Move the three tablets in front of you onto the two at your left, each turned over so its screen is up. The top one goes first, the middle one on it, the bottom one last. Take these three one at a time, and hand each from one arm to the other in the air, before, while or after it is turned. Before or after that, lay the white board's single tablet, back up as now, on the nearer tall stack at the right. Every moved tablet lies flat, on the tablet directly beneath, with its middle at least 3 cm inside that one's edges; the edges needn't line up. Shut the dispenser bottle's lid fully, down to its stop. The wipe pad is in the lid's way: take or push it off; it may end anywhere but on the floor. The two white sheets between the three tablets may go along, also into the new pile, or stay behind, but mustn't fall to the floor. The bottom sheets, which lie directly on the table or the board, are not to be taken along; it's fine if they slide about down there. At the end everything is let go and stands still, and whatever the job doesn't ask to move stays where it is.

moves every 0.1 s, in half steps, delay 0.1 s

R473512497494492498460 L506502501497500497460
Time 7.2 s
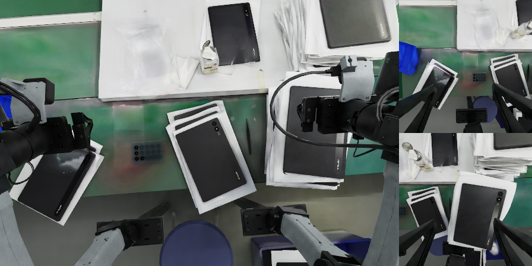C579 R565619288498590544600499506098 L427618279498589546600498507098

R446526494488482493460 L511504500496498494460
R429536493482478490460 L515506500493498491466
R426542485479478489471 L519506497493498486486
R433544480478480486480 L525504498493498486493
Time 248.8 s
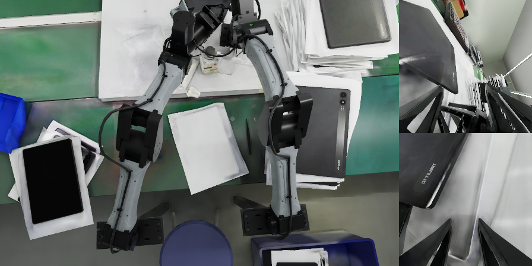C579 R525680372485584552598520497045 L513660381558520579538408495072

R547438503511534540500 L473530523479494482490
R542434509512536542500 L468542523477494482486
R538432512513536545500 L466550522477494483490
R536428513515536546500 L466556524475494483485
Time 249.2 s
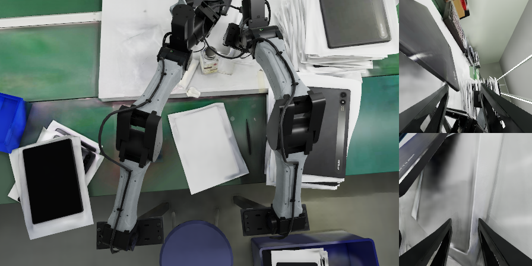C579 R526679371474580555591539486045 L514655382559519578531405499053

R533424514516536548500 L461566525472492484490
R529422515516534548500 L462586523467492486486
R527420518518534549500 L461610520460492487490
R523418523521534548500 L463618519457492488486
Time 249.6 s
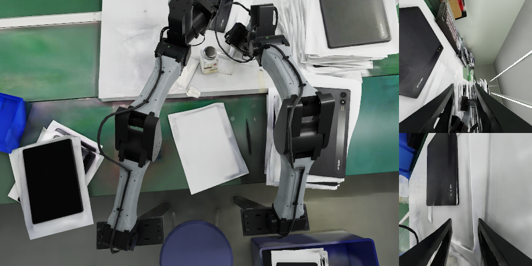C579 R526678370463571560574561474045 L513648383561514578521402501032

R518416525521536548500 L462618518458492486490
R515414531521536548500 L462614518460492487485
R510414533522536549500 L462610518460492487490
R507412534523536547500 L463608519460490487483
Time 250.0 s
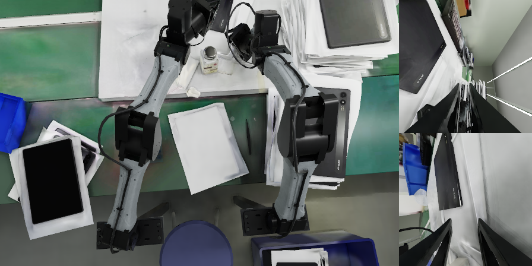C579 R525677371457562566556575466045 L513649383561517577516402509015

R505410533525536548500 L464608517460490487488
R503410534525536548500 L465608515465492491500
R498408534525536548500 L464610517469492495500
R502408531524528534500 L464608517472494499500
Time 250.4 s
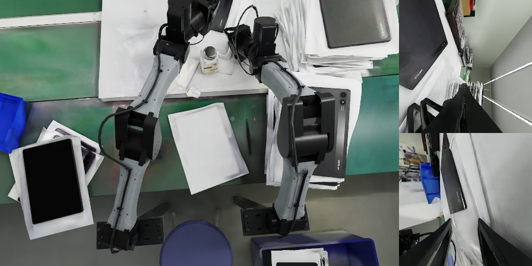C579 R523676372454550573533586461045 L513649383561518577510402516000

R503406534527528533500 L466606518474494500500
R509408534528528532500 L464606517476494500500
R517412536528530532500 L464606517476494500500
R523416538526532531500 L464608517476494500500
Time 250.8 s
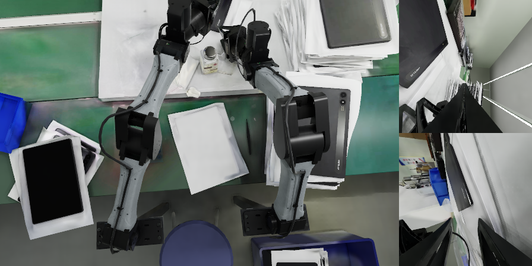C579 R517674373452541577515591461045 L513649384561519577509402517000

R528420541526534531500 L464608517476494500500
R526426540526534531500 L464608517476494500500
R531434533523530523500 L464606517476494500500
R537436531522524514500 L464608517478494501500
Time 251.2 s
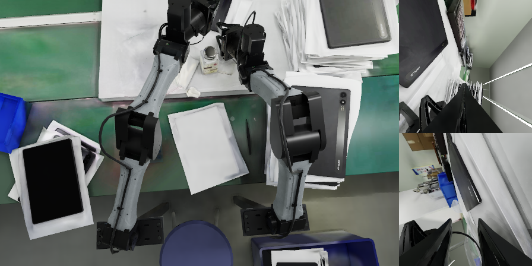C579 R515672374453533582499593462045 L513649384561519577508402517000

R544432530523522508500 L464606517478494501500
R546432529523520503500 L464606517478494501500
R545434526522520501500 L462606516478494501500
R545438526520518500500 L462606516478494501500
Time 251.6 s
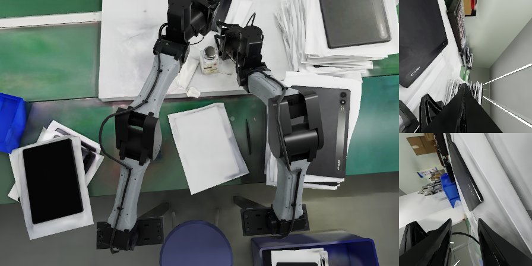C579 R514671375453530583494593463045 L513649384561519577508402517000

R545438526520518500500 L464606517478494501500
R544438524520518500500 L464606517478494501500
R544440524520518500500 L464606517478494501500
R544440524520518500500 L464606517478494501500
R544438525520518500500 L464606517478494501500
R545438526520518500500 L468600514480494502500
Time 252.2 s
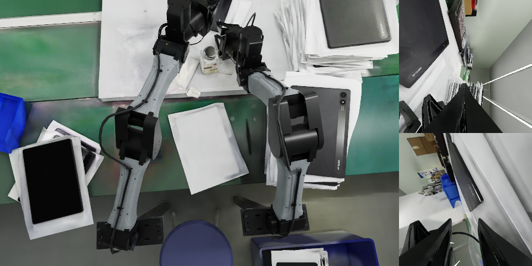C579 R514671375453530583494593463045 L512652384561520577508402519000

R544438525520518500500 L479578508482496501500
R544438525520518500500 L493542501488498502500
R545438526520518500500 L505512498
R544438525520518500500 L508504497
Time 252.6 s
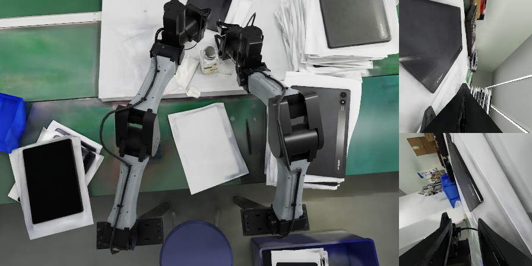C579 R514671375453530583493593463045 L507662386559527576508404527000

R544438525520518500500 L508504497
R544438525520518500500 L508506497
R545438526520518500500 L508506497
R544438525520518500500 L508506497
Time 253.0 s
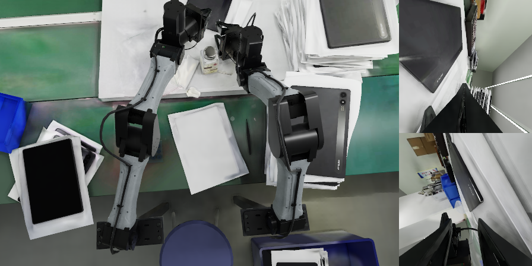C579 R514671375454530584493593463045 L507662386559527576508404527000

R536442522518514499500 L508506497
R533444519518514499500 L507506499
R533444519518512499500 L507506499
R533444519518512499500 L507506499
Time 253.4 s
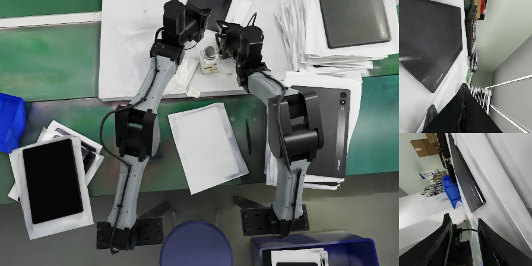C579 R515670376455529584493593465045 L507662386559527576508404527000

R533448519515512500500 L507504499
R531448518515512500500 L507506499
R531448518515512500500 L504506500
R531448518515512500500 L503510499
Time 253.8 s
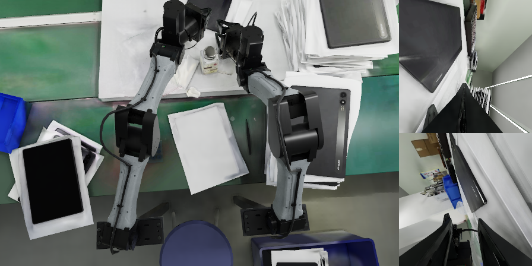C579 R515670376455528585493593465045 L507662386559527576508404527000

R531448518515512500500 L504510500
R533448519517504486500 L483504495504506515540
R534450517518496473500 L461500490510510528540
R530452517519488460500 L444494484515514541527
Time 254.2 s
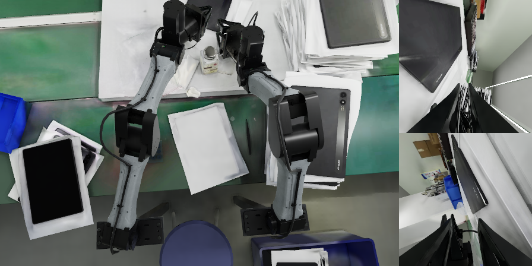C579 R516670376456528586494594467045 L507662385559527576511404527027

R522454514520480454500 L427480482517516547500
R513456510519476451500 L427450482524518550500
R508462506515472450500 L439430480529522549500
R507466503514472447500 L458438475530524552500
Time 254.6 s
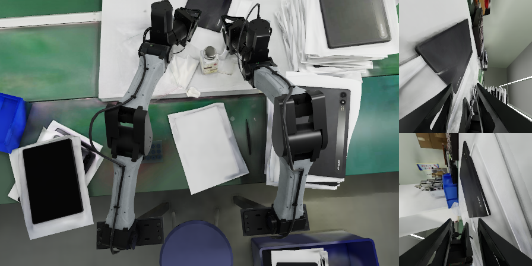C579 R519668379455531584518595474045 L495666384557538573534408521042

R509468504514472447500 L471458472525524552500
R507474503514472447500 L479478469523524553500
R507478503511472448500 L476488470521524553500
R505486504511472448500 L473488473521522553500
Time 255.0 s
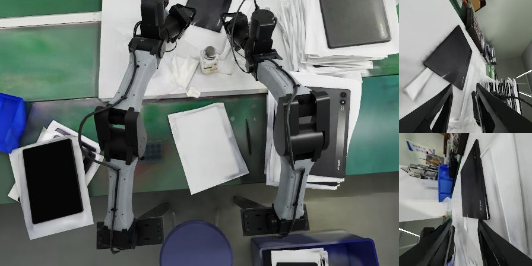C579 R520666380453537580539590482045 L492663381556543571554416508042

R503498503510472448500 L469480476523520553500
R502512505508472447500 L466474477524520554500
R500528504506472446500 L466470477526520555500
R499536502503472447500 L466470477526518555500
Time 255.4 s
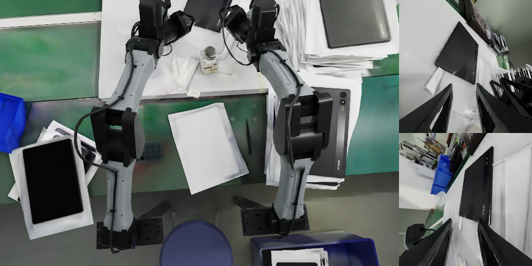C579 R519663381452542577561579494045 L489666378553550569572431496042

R498536499502472446500 L465472476526518555500
R499530502503474447500 L464474478526518555500
R500526504506474446500 L465474480524518554500
R497526501506474446500 L471470485520514539500
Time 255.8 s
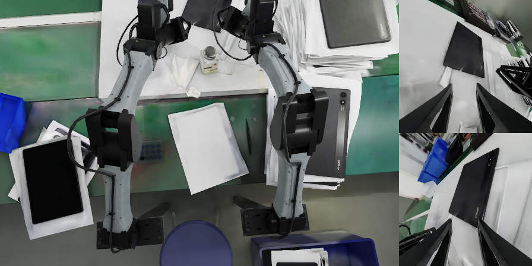C579 R519666383453551572577563505045 L486667375547556569585451482042

R494530499504474445500 L478468490515508526500
R493532497502474444500 L483468493511504516500
R493534497502474444500 L485468494509502510500
R496534494503474447500 L487466494508500508500
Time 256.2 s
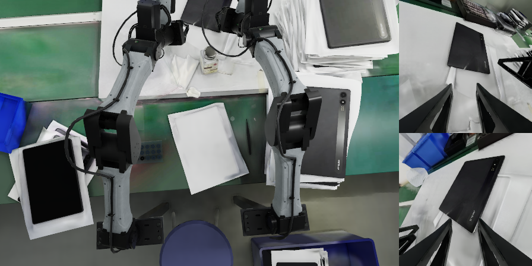C579 R518668385458558570589543518045 L484667374544558569589462476042

R501534494503474449500 L487466494507500505500
R503528493500480459500 L489462495507500505500
R502526496502482460500 L489462495507498505500
R500524496500480459500 L489462495507498503500
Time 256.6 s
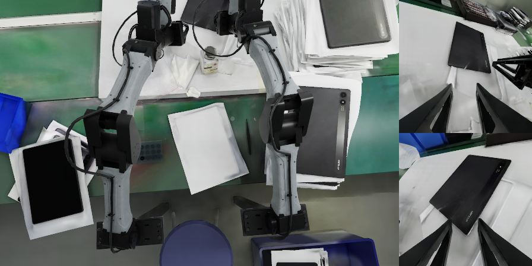C579 R517672385464565567593521529045 L484668374543558569590463475042

R497520497501482463500 L489462495506498502500
R499516493500488474500 L489462495506500502500
R503516488496492483500 L491460496507500503500
R507512490496496489500 L491460496507500503500
